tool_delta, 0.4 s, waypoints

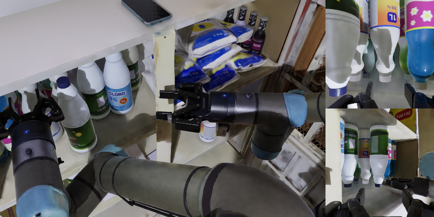R -4 506 470, -99 7 12, -12 -1 -99, 65. L -316 471 457, -42 6 90, -91 0 -42, 55. Camera 712, 0 74 67, 100 0 0

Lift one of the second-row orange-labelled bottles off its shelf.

R500500500500500500501 L494496591501500500501
